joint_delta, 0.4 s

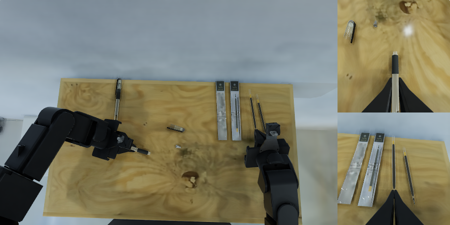R joints -8 8 2 -93 -8 3 52, 487 -224 35, 75 6 -65, 9 -100 1, 1. L joints 50 -28 -58 57 2 -77 8, 442 119 18, -18 -67 -72, -96 26 0, 10. Camera 364 10 816, 22 1 -98, 2 -100 0

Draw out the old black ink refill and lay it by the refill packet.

R511500499516502498485515 L517501447488521529516518
